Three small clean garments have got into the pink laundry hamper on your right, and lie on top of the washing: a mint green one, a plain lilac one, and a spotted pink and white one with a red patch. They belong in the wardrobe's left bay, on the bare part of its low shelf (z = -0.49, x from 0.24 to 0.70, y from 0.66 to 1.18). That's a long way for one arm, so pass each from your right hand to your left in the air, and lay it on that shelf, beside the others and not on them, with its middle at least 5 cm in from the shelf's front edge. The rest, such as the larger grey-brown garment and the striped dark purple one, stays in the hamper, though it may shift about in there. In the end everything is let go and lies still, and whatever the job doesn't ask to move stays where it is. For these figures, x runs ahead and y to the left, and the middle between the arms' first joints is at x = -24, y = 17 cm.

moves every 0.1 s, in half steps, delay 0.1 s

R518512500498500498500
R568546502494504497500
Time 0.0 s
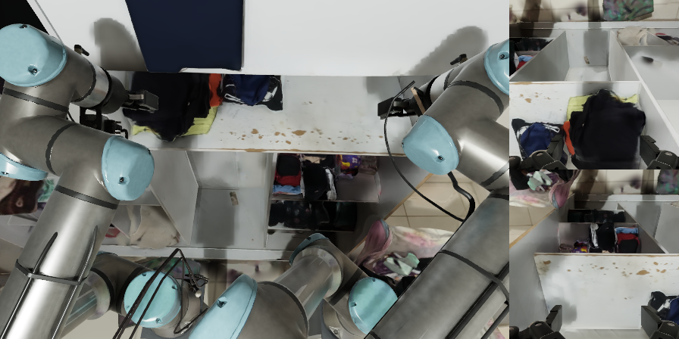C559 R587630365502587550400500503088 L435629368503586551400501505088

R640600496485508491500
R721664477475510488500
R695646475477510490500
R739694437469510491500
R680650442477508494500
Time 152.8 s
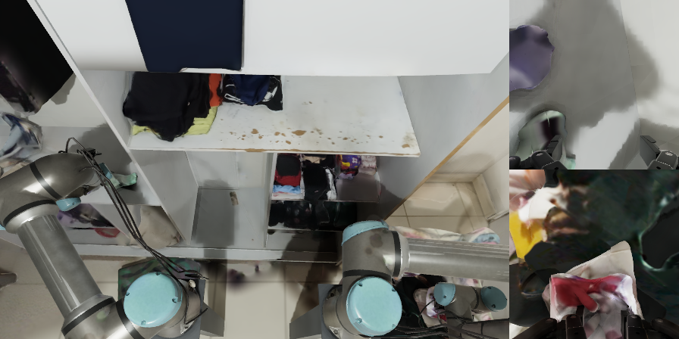C559 R699840283500600500405500532039 L324795436522574564524432570088

hold
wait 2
R500488500
R500476500
R500464500
R502454500
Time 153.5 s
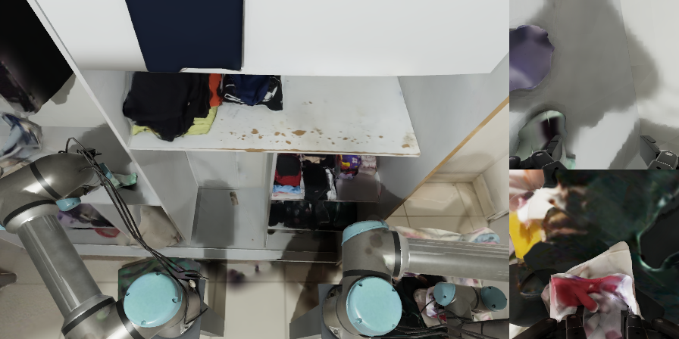C559 R699839283499600500405499532039 L324795436522574564524432570088

R504450500
R504454500
R504454500
R504452500
R504450500
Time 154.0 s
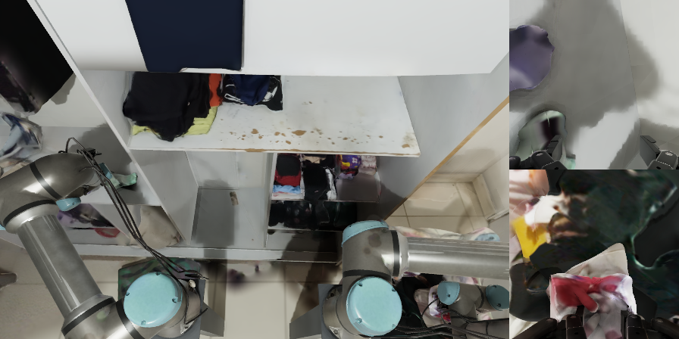C559 R699833283499600500405499532039 L324795436522574564524432570088

R504448500
R504448500
R504454500
R504466500
R504476500
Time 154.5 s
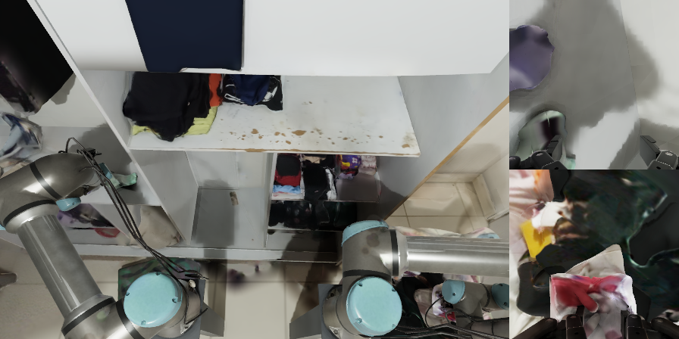C559 R699826283499600500405499532039 L324795436522574564524432570088

R504486500
R504490500
R504494500
R504494500
R504496500
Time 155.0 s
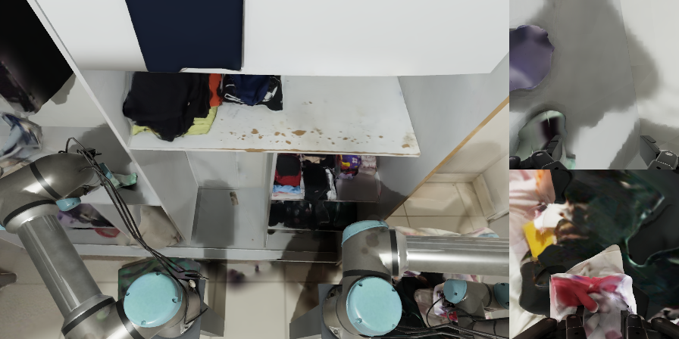C559 R699824283499600500405499532039 L324795436522574564524432570088

R504498500
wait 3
R502494502
R507478507500496500490
R516452519500490500490
R523420532502480498490
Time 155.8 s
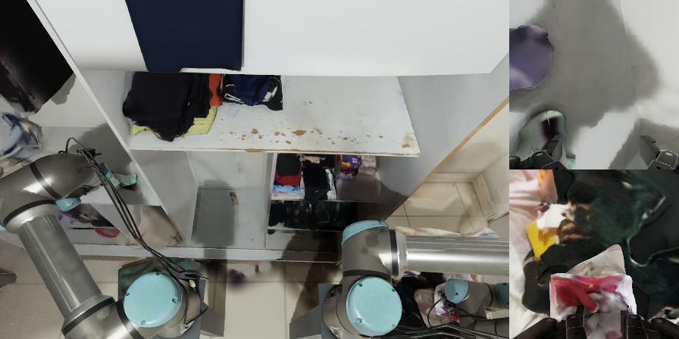C559 R699823283500600500405500532039 L324795436522574564524432570088

R528384548502472498490
R532350563504462496490
R529316580504456496490
R520288595504448496490
R505262608503442494490
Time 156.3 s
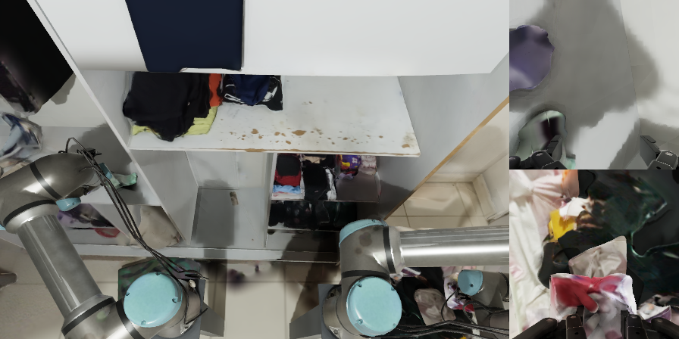C559 R704804291501600501402501517039 L324795436522574564524432570088

R498312587504454496490
R480298594504450496490
R459286602504446496490
R434260614503438494490
R440306592503450494490
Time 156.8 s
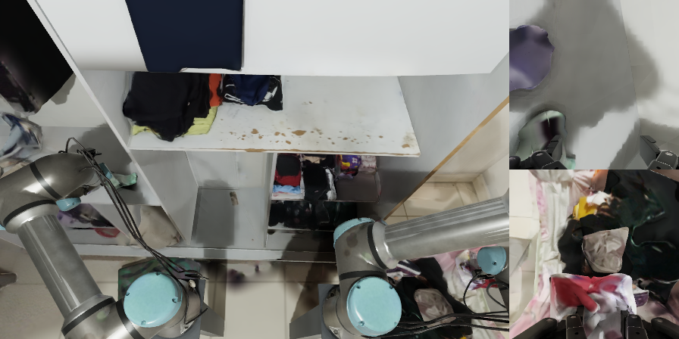C559 R705776303503600503400504494039 L324795436522574564524432570088

R416296596503444494490
R392292598503440494490
R408338578502452496490
R383326583501446494490
R361324580503442494490
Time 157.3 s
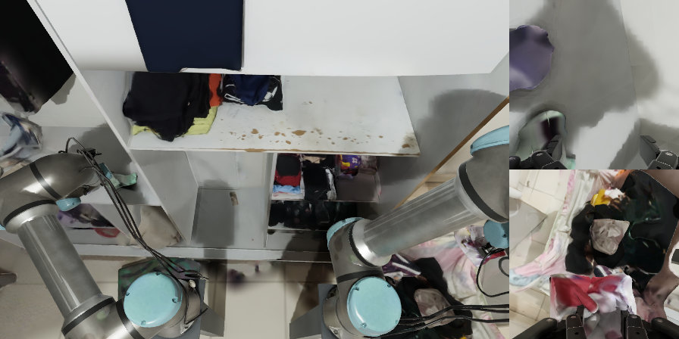C559 R692741319505600506408507463039 L324795436522574564524432570088

R330314581503436492490
R359354563503448494490
R342360556503446494490
R330370549503446494490
R313374544503442494490
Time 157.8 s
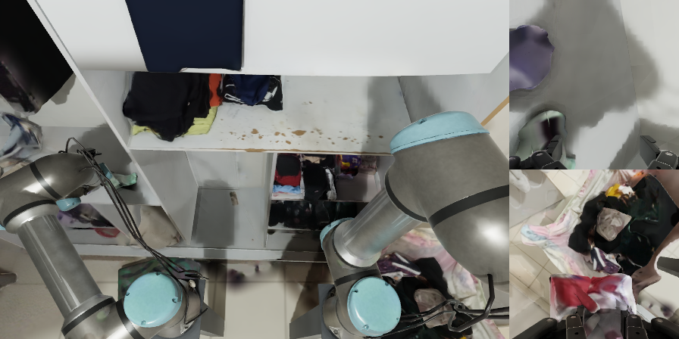C559 R673718329507599509421511440039 L324795436522574564524432570088

R303384537503440494490
R304398529503442494490
R315416520503446494490
R332434513501450494490
R356452507501458494490
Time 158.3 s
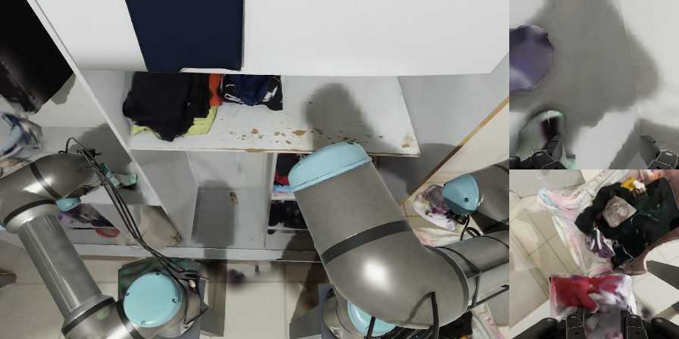C559 R643699335507599513444515418039 L324795436522574564524432570088

R384466502502466496490
R416480499502476496490
R446488499502484498490
R468496499500490500490
R482498500
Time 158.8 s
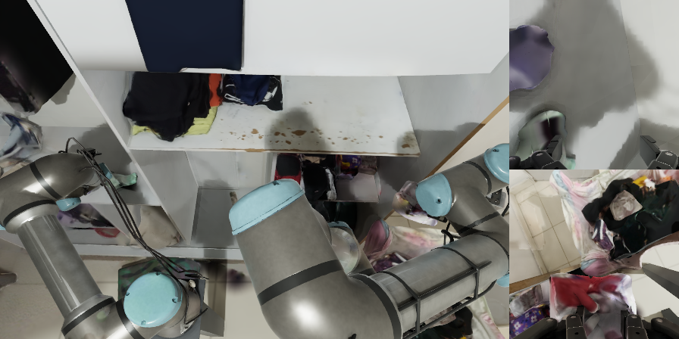C559 R627694336508599515459517411039 L324795436522574564524432570088

R490502501
R494502501
hold
hold
hold
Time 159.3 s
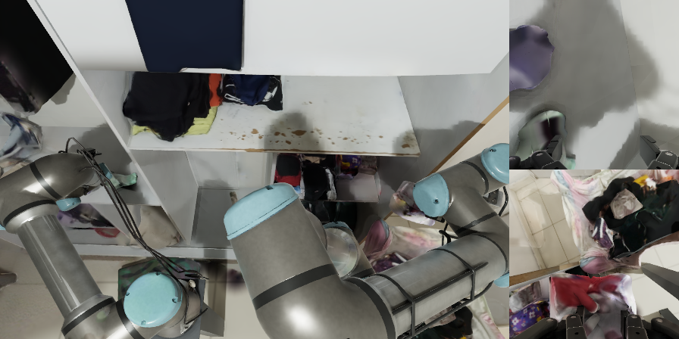C559 R626694336507599515460517410039 L324795436522574564524432570088

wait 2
R499500514504500500490
R493498555510500499490
R478494614522498500490
R450490683532496503490
R407484749545492508490
R414486710537494509490
R366484739544490516490
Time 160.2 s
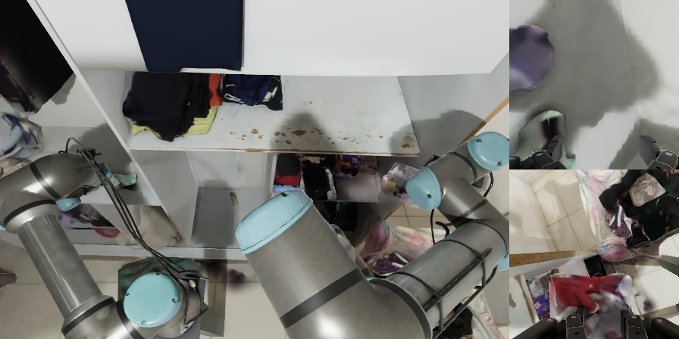C559 R621693355506596527462527412039 L324795436522574564524432570088

R391488676531492515490
R337486703536488523490
R282486714539484533490
R312488673531486527490
R268490671531482535490
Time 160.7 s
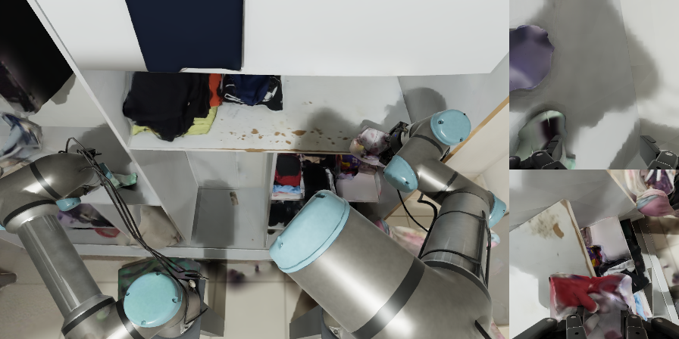C559 R600691386495589545463540416039 L324795436522574564524432570088

R324492618520486526490
R299492610521484530490
R299492592517484531490
R322494572514486527490
R368494550510488521490
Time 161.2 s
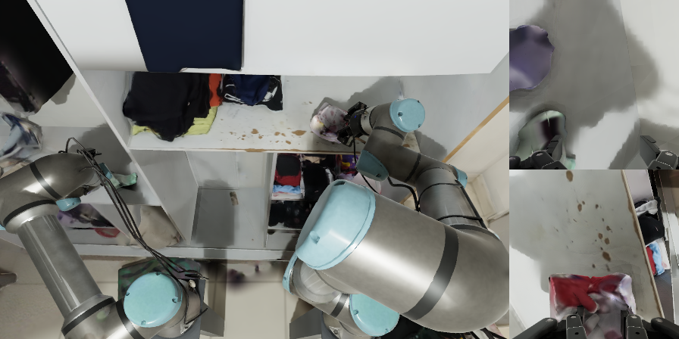C559 R570690406477581554463544418039 L324795436522574564524432570088

R416496529505492514490
R455496516503496508490
R479498508
R492498505
R496498502
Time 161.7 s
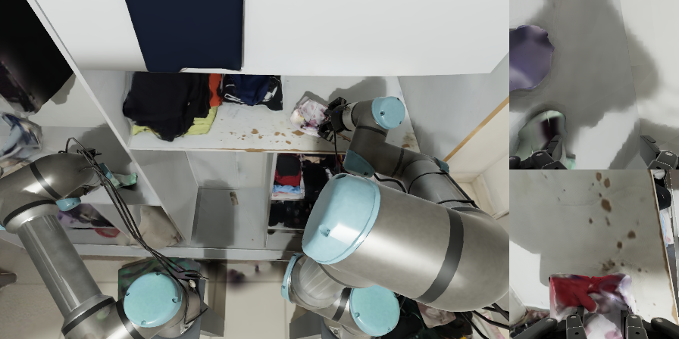C559 R557690410469577556463544418039 L324795436522574564524432570088

hold
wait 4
L506496495500502498500
L519482482500508498500
L539460460500516498500
L564432432502526498500
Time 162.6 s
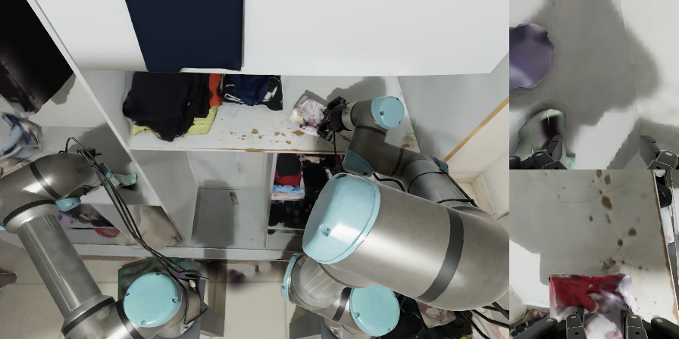C559 R556690411469577556463544418039 L325795436522574564524432569088

L594406401504536496500
L625380371506544495500
L653358342509552493500
L627384370510540495500
L644372353513542493500
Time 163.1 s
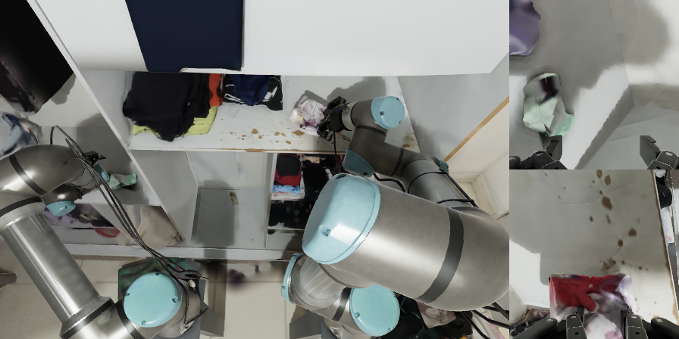C559 R556690411469577556463544418039 L340780421536572560536430562088

L662364335517542490500
L633390366513534493500
L653378346517536490500
L666372335521536490500
L635400366517528492500
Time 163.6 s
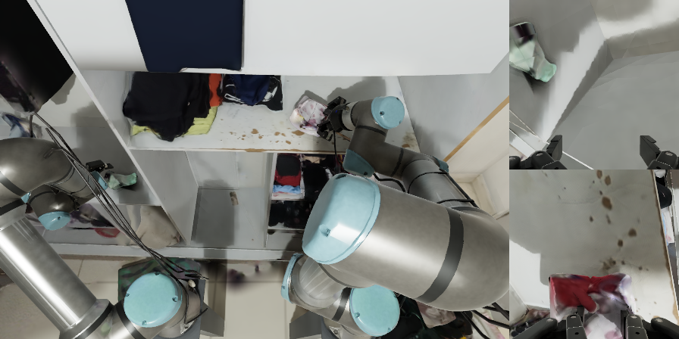C559 R556690411469577556463544418039 L361762399551566556544425549088

L648394355521528490500
L650396354521526490500
L652398354523524490500
L639410365521520492500
L609430394518516494500
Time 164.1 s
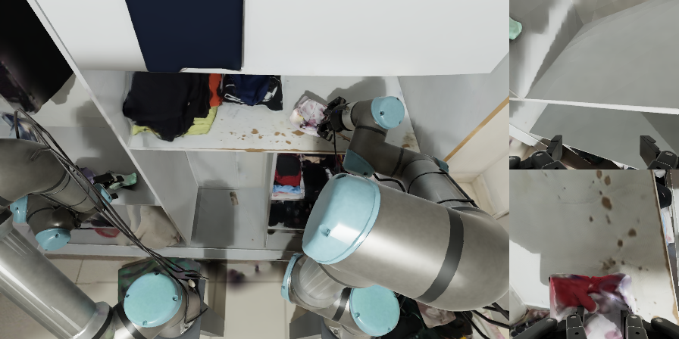C559 R556690411469577556463544418039 L383746377562557554547418533088

L574454429512510495500
L543474458506506497500
L522486478
L511494489
L506498495
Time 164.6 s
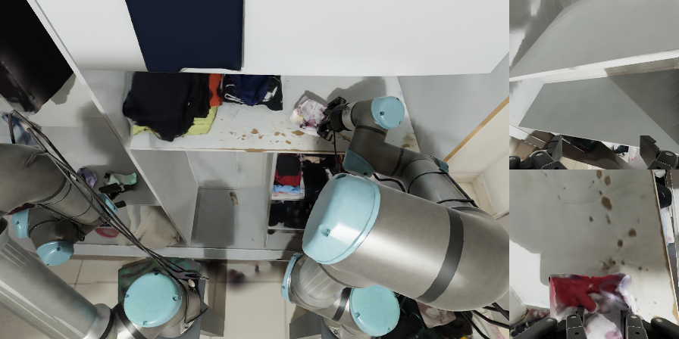C559 R556690411469577556463544418038 L394739367566552554546415526088

hold
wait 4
L504498504
L521496514501506506500
L548490526501512512500
L582484543504522520500
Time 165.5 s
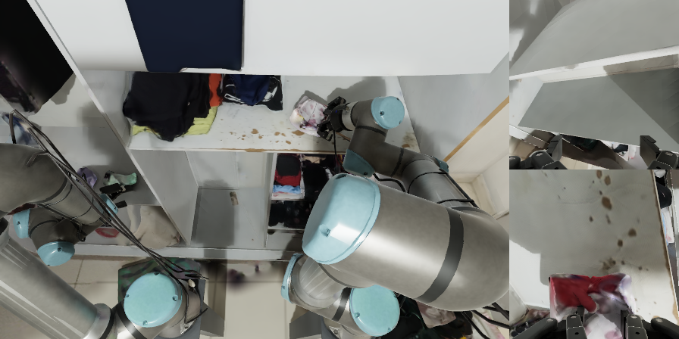C559 R556690411469577556463544418038 L396738367566553553547415525088

L617476556506530528500
L650466567511536535500
L681454572515540539500
L709440570522542542500
L730426564530542540500
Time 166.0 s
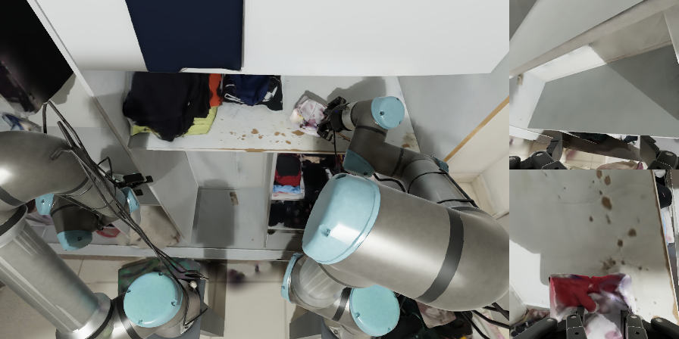C559 R556690411469577556463544418038 L414734375566560545562423513088

L747410551537540537500
L694426533530530525500
L700414519536530521500
L703402502539528513500
L718386487543528508500
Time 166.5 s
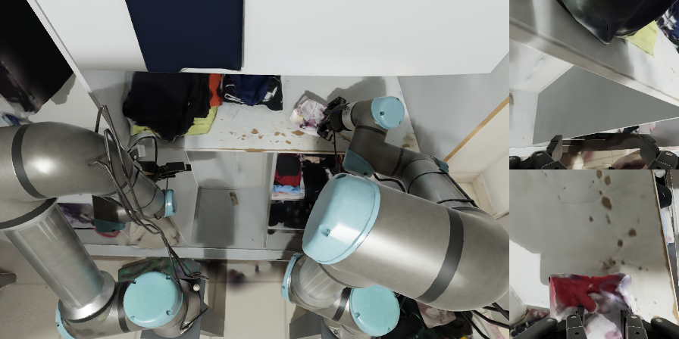C559 R556690411469577556463544418038 L444724383563565543575434491088

L722372468546528500500
L715368451546528494500
L693370439543524488500
L663382436537522485500
L629400438529518483500
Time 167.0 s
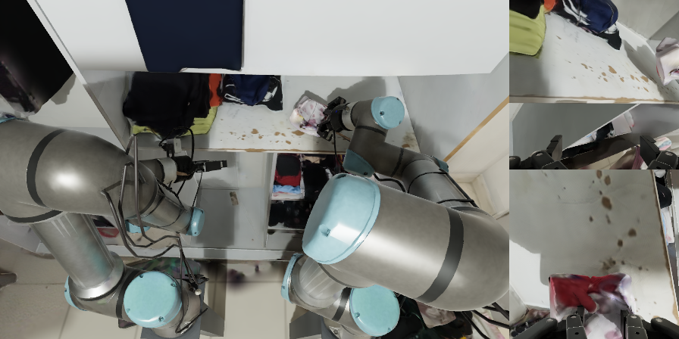C559 R556690411469577556463544418038 L478705378569555547572441463088

L592426450521512486500
L557452467513508491500
L532472479507504493500
L515486491
L506494495
